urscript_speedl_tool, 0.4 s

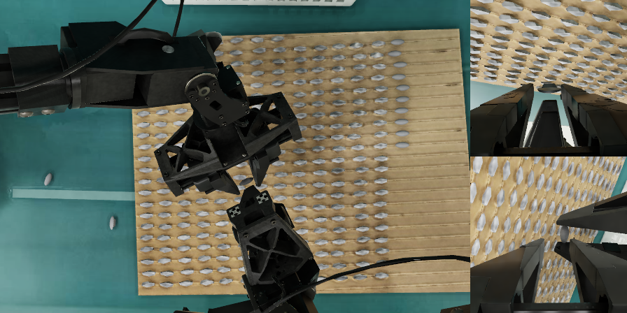R 3 590 -26, -30 72 63, -33 -69 64, 15. L -8 600 6, 21 88 -44, 90 0 43, 17. Camera 686, -3 100 5, 100 3 0

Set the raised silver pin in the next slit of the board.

speedl(in_tool([0.001, 0.001, 0.001, -0.01, 0.00, 0.00]), a=5) # right
rq_move(184) # right
speedl(in_tool([0.001, 0.000, -0.001, 0.00, 0.00, 0.00]), a=5) # left
rq_move(195) # left
